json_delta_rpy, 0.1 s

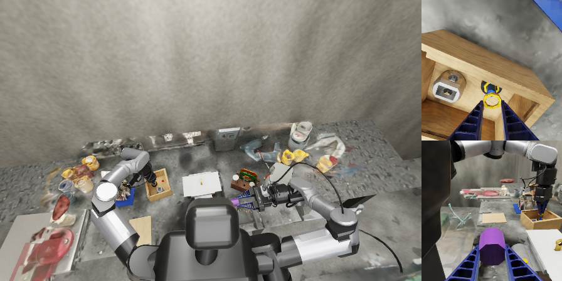R 246 -154 243, -10 99 -4, 99 11 1, 31. L 471 321 70, 0 0 -100, 71 70 0, 24. Camera -106 -21 1155, 62 -2 -78, -5 -100 -1

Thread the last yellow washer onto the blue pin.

{"right": {"position": {"x": -1.0, "y": -1.4, "z": 0.9}, "rotation": {"roll": 0.6, "pitch": 0.1, "yaw": -0.2}, "grip": 0.00}, "left": {"position": {"x": 0.1, "y": 0.2, "z": -1.3}, "grip": 0.13}}
